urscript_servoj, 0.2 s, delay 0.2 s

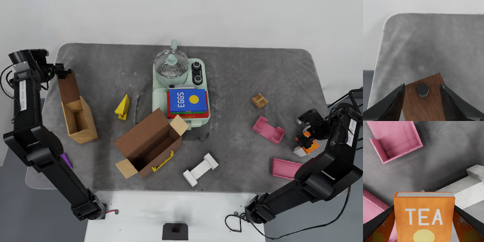R joints -41 104 85 -64 -8 -71, 290 -528 113, 9 -1 -100, 52 -85 6, 60. L joints 25 120 109 -34 17 16, 541 507 178, 71 4 -70, 5 -100 0, 36. Camera 4 11 941, 39 -3 -92, 2 -100 4
servoj([-0.7185, 1.8131, 1.4876, -1.1214, -0.1347, -1.2354]) # right
rq_move(78) # right
servoj([0.4360, 2.0980, 1.9018, -0.5866, 0.3051, 0.2809]) # left
rq_move(148) # left

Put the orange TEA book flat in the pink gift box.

servoj([-0.4263, 1.7762, 1.3532, -0.9304, -0.1495, -1.2940]) # right
rq_move(201) # right
rq_move(147) # left
